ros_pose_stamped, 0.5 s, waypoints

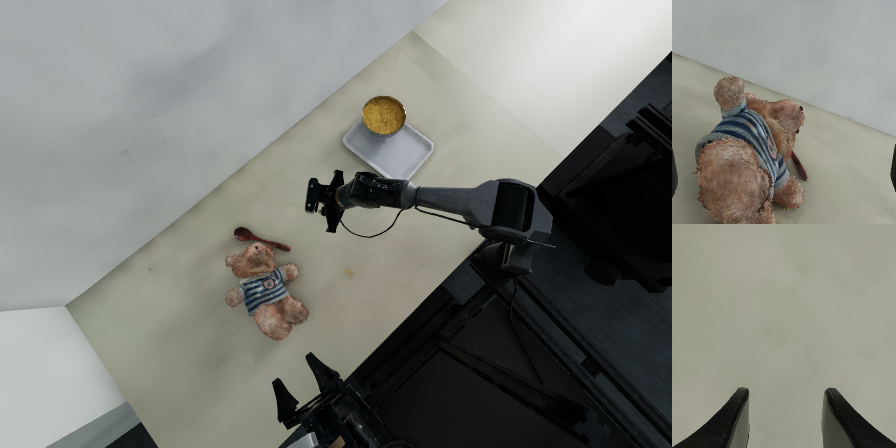R 440 -38 99, 38 23 -90, 63 -78 7, 32. L 186 273 217, 98 -11 -13, -5 -91 42, 99. Camera 259 83 826, 16 -15 -98, -69 -73 0
right_pose: {position: {x: 0.4398, y: -0.0378, z: 0.0992}, orientation: {x: -0.915, y: -0.332, z: -0.224, w: 0.044}}
right_gripper: {position: 0.0324}
left_pose: {position: {x: 0.1859, y: 0.2730, z: 0.2170}, orientation: {x: 0.743, y: 0.122, z: 0.633, w: 0.180}}
left_gripper: {position: 0.0994}

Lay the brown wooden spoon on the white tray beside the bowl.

right_pose: {position: {x: 0.4445, y: 0.1154, z: 0.0590}, orientation: {x: -0.931, y: -0.208, z: -0.253, w: 0.163}}
right_gripper: {position: 0.0332}
